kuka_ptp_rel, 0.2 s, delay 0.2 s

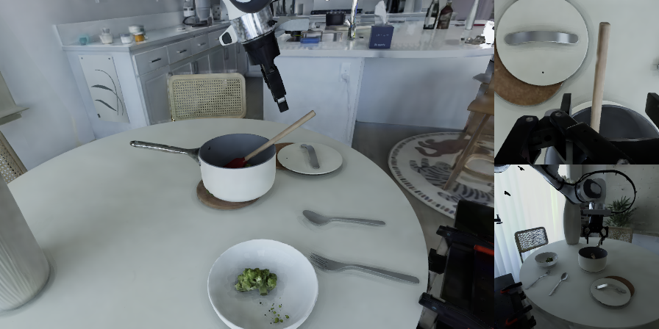R joints -5 28 1 -91 -15 104 -40, 611 -102 228, -26 -22 -94, -65 76 0, 71. Camera 276 492 450, 52 -69 -50, -81 -59 -3

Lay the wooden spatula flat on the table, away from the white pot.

PTP_REL {A1 -0.49, A2 -0.10, A3 -0.10, A4 -2.74, A5 -0.08, A6 2.92, A7 0.13}
GRIP(63.5)
